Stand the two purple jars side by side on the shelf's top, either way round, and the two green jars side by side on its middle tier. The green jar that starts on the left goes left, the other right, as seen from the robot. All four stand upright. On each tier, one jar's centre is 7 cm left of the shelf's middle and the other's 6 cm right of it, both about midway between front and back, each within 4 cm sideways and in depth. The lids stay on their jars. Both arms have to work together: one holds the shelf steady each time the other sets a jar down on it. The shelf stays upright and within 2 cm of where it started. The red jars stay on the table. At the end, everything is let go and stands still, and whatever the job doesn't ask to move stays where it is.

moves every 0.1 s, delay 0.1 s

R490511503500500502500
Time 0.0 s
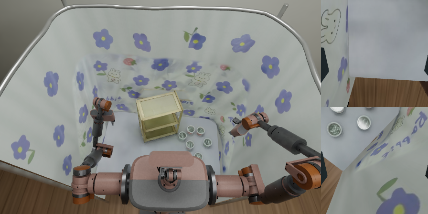C559 R614752366499596526575483563078e617630284 L408806399498600499600502500078e402793347

R481523507501500503500
R469538510501499505500e474500543
R461548512501499507500e468504557
R458553513501500508500
R456555512501500508500
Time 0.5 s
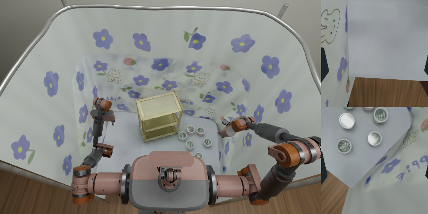C559 R597770373488594531577489563078e608633303 L408806399498600499600502500078e402793347

R455556512501499508500
R455556512501499507500
R457553511500499507500
R459550510500499507500e491542564
R470538508500500505500e501535548
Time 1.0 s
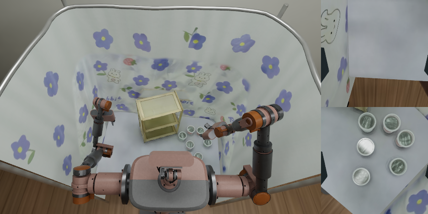C559 R575796380475591533576497564078e600645335 L408806399498600499600502500078e402793347

R479527505500502505500
R490514502
R497506501
hold
hold
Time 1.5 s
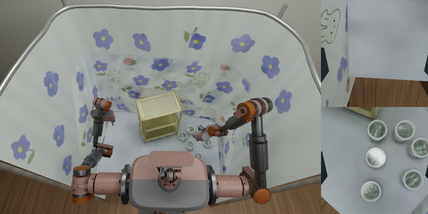C559 R570803381472590534578501563078e601654347 L408806399498600499600502500078e402793347

hold
hold
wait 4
R501508497501504500500 L509510496501500499500
R503516495502509501500 L518520493502500498500
R505528488504514502500 L532533487504500498500
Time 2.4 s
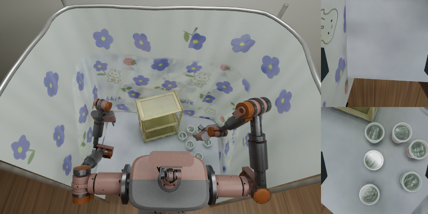C559 R570805381474589538581500558078e600661352 L412809397499600500600501500078e404797342

R506536484507518502500e510556547 L542540483506500499500
R507543478508519503500e518583557 L549543479508501500500
R508546476508521505500 L551542478511501500500
R507548473511517505500 L553539477514501500500
R507549471513515504500e503639528 L554537477516501500500e500523436
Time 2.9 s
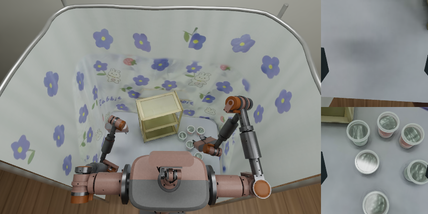C559 R574825374485577561596497527078e602701370 L435829389499598519600500502078e411810319

R507550468514514504500e506646507 L552532478519501500500e492517437
R511550468515515504500 L548528478520501501500
R510549466517511503500 L542523480520501501500
R508547466518508503500e502615453 L538519482520502501500
R507542468517506502500e511595448 L533516484520502502500
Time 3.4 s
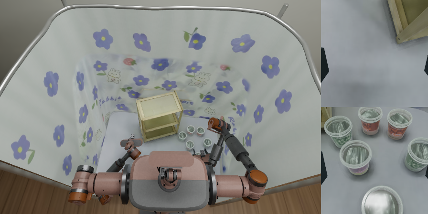C559 R578848361496553585600499505078e599762366 L458842381499584554600499503078e409816288

R511537471516506502500 L531514486520501502500
R507527479513504501500 L528511487520501502500e504496452
R504519484510502500500e511537466 L526509488520501502500e508494453
R502510491505501500500e519521480 L522507489518501501500
R504504496 L519506492517501502500
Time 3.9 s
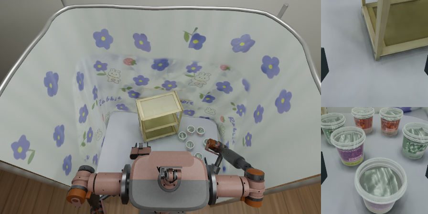C559 R581860351501535594600500499078e603790348 L472846375498559581600498503078e408815267

R501501499 L513504495513501502500e509495478
Re516503496 L509503496509501503500e512495479
Re516504496 L503502497504500501500
R503500501
hold
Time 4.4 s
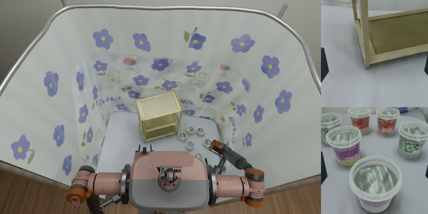C559 R581860352502534594600500498078e609792346 L476847374498547588600500502078e410814260

hold
hold
hold
hold
hold
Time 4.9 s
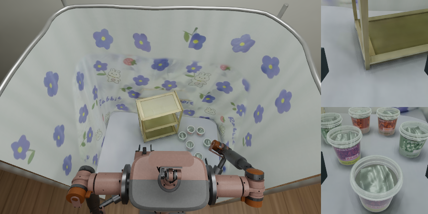C559 R581860352502534594600500498078e609792346 L476847374498547588600500502078e410814261

hold
hold
R499513500500501500500 L498507511500493500493
R499527500500502500500 L496514523500486500493
R500535502500503500500 L496517532499485500485
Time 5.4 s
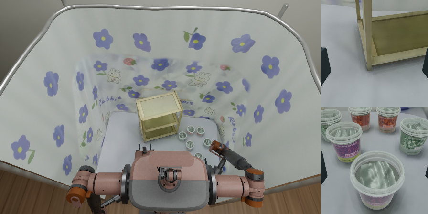C559 R581865352503535594600500497078e610794343 L475850378490547588599500512073e415814264

R500539504e512517476 L494516536500485500487
R501535510500502500500e515514480 L492512536500489500482
R504530515 L492509534500493501485e507505541
R503519518 L493504527500496500486e494505538
R502510519 L495501522500499501490
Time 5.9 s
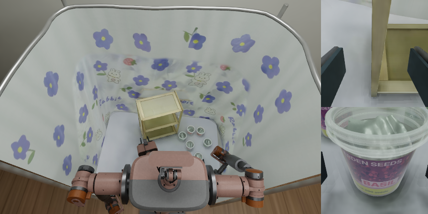C559 R581881357505535594600500494078e613799336 L471855395475547585596500529045e427816278

R501504515e510499500 L496500516500500500492
R501501512e511500499 L496500512500500500494
R502501506501501500472 L498500506500500500468e493501513
R501500502500500500472 L499500502500500500469e493501510
R500500501500500500489 L500500500500500500488
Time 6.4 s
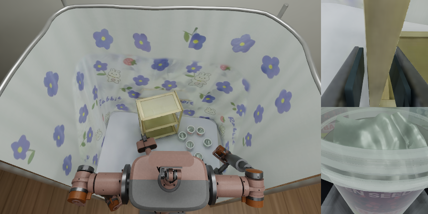C559 R581882362506535594600500494056e615799336 L470855399475547584596501529010e425817285

R499500500500500500495
R500500500500500500495
R501500500500500500495
R500487500500500500505
R499473500
R500464501
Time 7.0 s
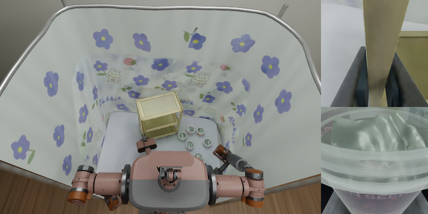C559 R581877361505535594600500494056e616797338 L470855399475547584596501529010e424817286

R500460501 Le495500507
R500476501 Le495500507
R500493501
hold
hold
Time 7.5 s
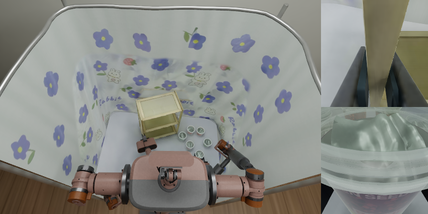C559 R581867362505534594600501494056e617791345 L470855399474547584596501529010e423817287

hold
R493489505
R486479511
R476465518500499501500
R469456523500498501500
R466449526501497501500
R466447526501497501500
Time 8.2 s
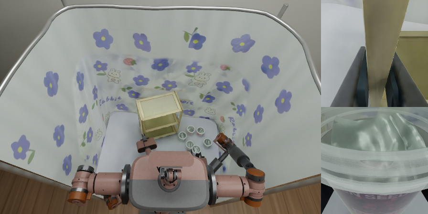C559 R570850371503535594600500497056e614782354 L470855399474547584596501529010e423817287

R465447525500497501500e494469523
R465446525500496501500e497469521
R466445525500496502500
R467445524501495501500
R465444522501494501500
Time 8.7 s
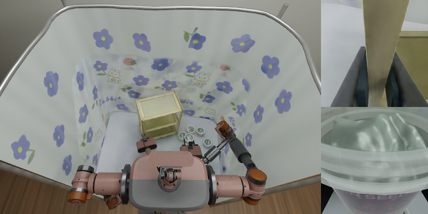C559 R553823383496535594600500504056e610765366 L470855399474547584596501529010e423817287

R465444521500494501500
R465444520500495501500
R465444518501495501500e494464511
R462444516501495501500e493466509
R461445515500495501500
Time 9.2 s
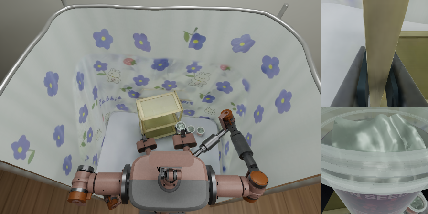C559 R535796393487535593599499514056e605745373 L470855399474547584596501529010e423817287

R458447515500495502500
R456449516500495502500
R452456520500495501500
R449462524501495501500
R446475530501495501500
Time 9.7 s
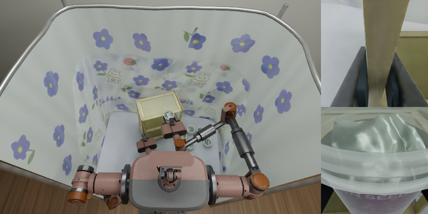C559 R512773402477535591597500524056e598732375 L470855399474547584596501529010e423817287

R445485534500495501500
R449497536500496501500
R451505537500497501500
R463511530500498500500
R473514522500498500500
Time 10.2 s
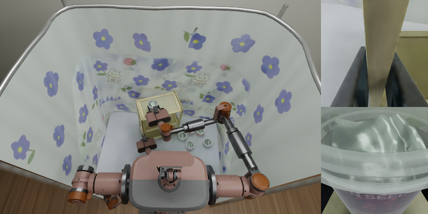C559 R487771420470534589595501532056e589730374 L470855399474547584596501529010e423817287

R484515514
R491515509e496521496
R495512504e499523497
R498510502
R499505501
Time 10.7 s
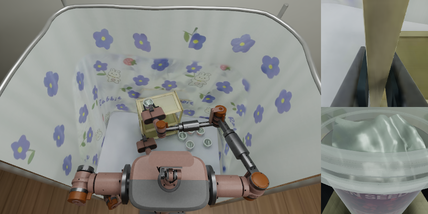C559 R482777424469534589594500533056e585737372 L470855399474547584596501529010e423817287

hold
hold
hold
R500500500500500500517
R500500500500500500517
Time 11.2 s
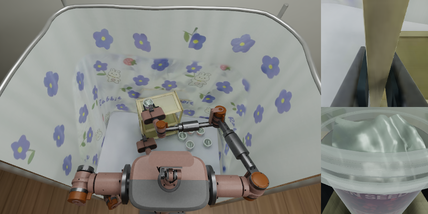C559 R482778425469534589594500533066e585738372 L470855399474547584596501529010e423817287

R500500500500500500506
hold
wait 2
R503500492
R506499484
R509495475
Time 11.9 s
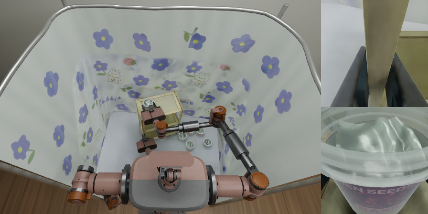C559 R482777421469534589594501533072e586738372 L470855399474547584596501529010e423817287

R511492470
R517490468e509506501
R523488468499500500500e513506502
R535494469498501500500
R544501471498502499500
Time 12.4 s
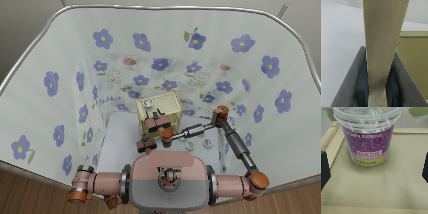C559 R493773405469535588595501532072e591740373 L470855399474547584596501529010e423817287

R549517476498503499500
R549530479498504499500
R548543483498505499506
R545550486498506499506
R542555488499507499500
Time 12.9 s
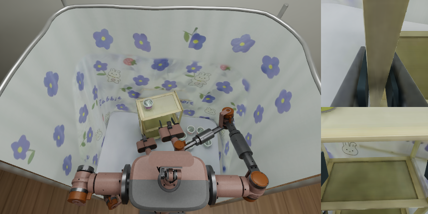C559 R517789395477538590597501524078e602748372 L470855399474547584596501529010e423817287

R540556488499507499500
R539558487499508498500
R538558487500509499500
R536559485500509499500
R535559485500509499500
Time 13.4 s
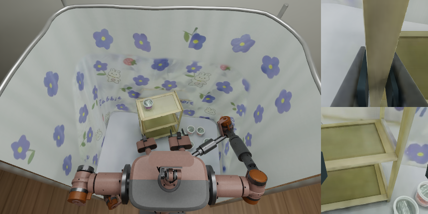C559 R537817389491539592600501509078e608767365 L470855399474547584596501529010e423817287

R534559484501510499500
R535559484501511499500
R534560483501511499500
R534559483502511499500
R532555483502511498500
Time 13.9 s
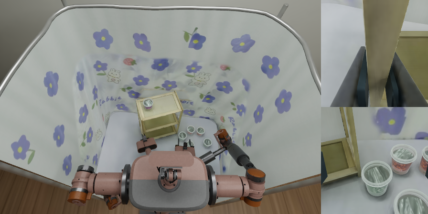C559 R554847382510536593599502489078e610785352 L470855399474547584596501529010e423817287

R530551484501510498500
R521538488501508499500
R514526492500505499500
R507513496e504509488
R503504499e505505493
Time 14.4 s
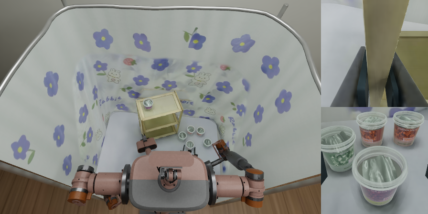C559 R563864377521534591597500477078e610796340 L470855399474547584596501529010e423817287

hold
hold
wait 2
R501511502
R502523504
R504531506
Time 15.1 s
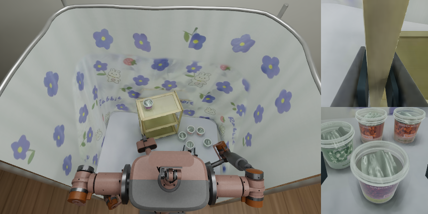C559 R564869378522535591597500477078e610798338 L470855399474547584596501529010e423817287

R504534508
R504528513
R505522517
R505513517e502503495
R505507516e504502497
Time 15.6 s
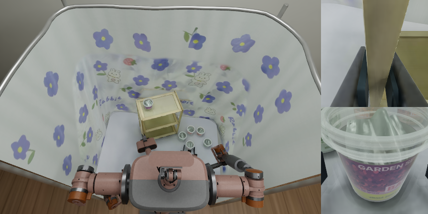C559 R566881384521535591597500477078e608800334 L470855399474547584596501529010e423817287

R503503512
R503501510
R501500505500500500472
R501500502501500500472
R501500500500500500489
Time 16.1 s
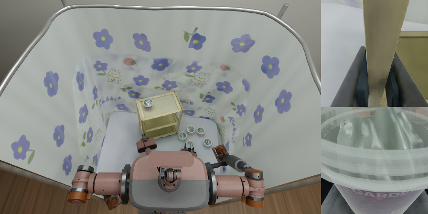C559 R567882388522535591597500477057e609801334 L470855399474547584596501529010e423817287

R501500500500500500494
R500500500500500500494
R500500500500500500494
R500487500500500500504
R500474500
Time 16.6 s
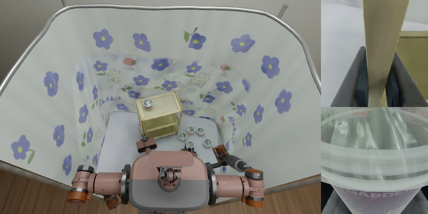C559 R567881387521535591597500477057e610800335 L470855399474547584596501529010e423817287

R500464501
R500460502
R500475501
R500492501
hold
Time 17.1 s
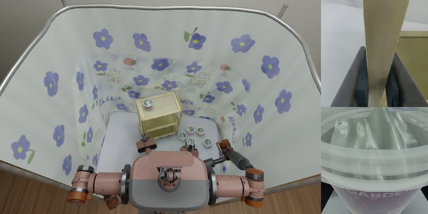C559 R567867388522534591597500477057e615794342 L470855399474547584596501529010e423817287

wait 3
R499486504500503500500
R499473508500505500500
R498455514500507501500
R497442518500509501500
R497435521501509501500
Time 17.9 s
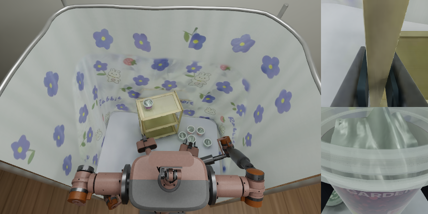C559 R567851392530535589595499468057e615789347 L470855399474547584596501529010e423817287

R498434521501509501500
R498433521501507501500
R498433521501506501500
R499433522501504501500
R499433522e500457528
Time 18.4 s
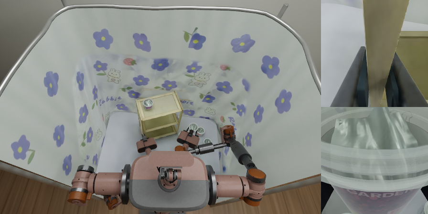C559 R566818402540535585590499457057e614774360 L470855399474547584596501529010e423817287

R498432522e502453527
R499432523
R495433525501497501500
R492434525501495501500
R483439525501493501500
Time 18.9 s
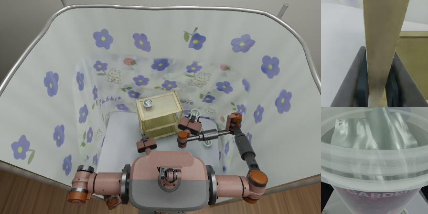C559 R565785414537535586592499461057e614753371 L470855399474547584596501529010e423817287

R476444526501492501500e498453513
R466457524501491501500e489461510
R458467521501491501500
R446484518500492501500
R438496517500492500500
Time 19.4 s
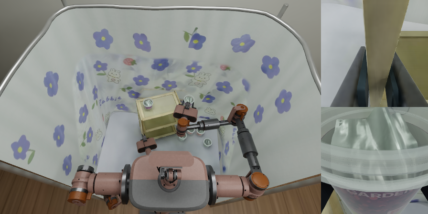C559 R546766425523535591597500475057e608738375 L470855399474547584596501529010e423817287

R435507515500492500500
R438514513500492501500e459501495
R451519510500494501500e468504495
R465521508500496499500
R479519505
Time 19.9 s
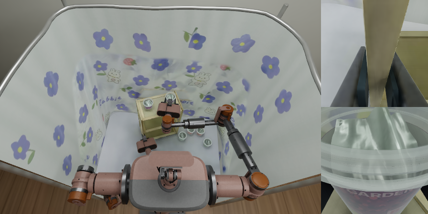C559 R519772432512534593599501487057e592738373 L470855399474547584596501529010e423817287

R487517504
R493513502500499500500
R498510501
R500505501
Re501507499
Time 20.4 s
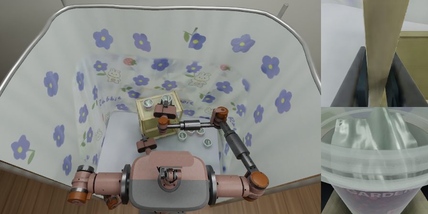C559 R515778433511534593599500489057e588742372 L470855399474547584596501529010e423817287

Re501506499
hold
hold
hold
R500500500500500500516
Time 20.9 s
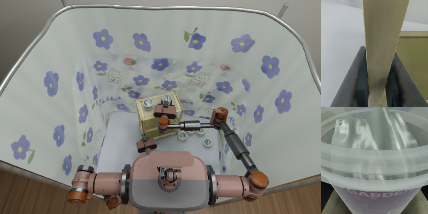C559 R515778434511534593599500488057e588743372 L470855399474547584596501529010e423817287

R500500500500500500516
R500500500500500501506
hold
hold
hold
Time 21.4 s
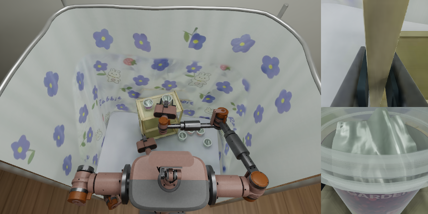C559 R515778434511534593599500488072e588743372 L470855399474547584596501529010e423817287

R499499491
R498498482
R496495473
R495492467
R501489462500498500500
R508487459500497500500
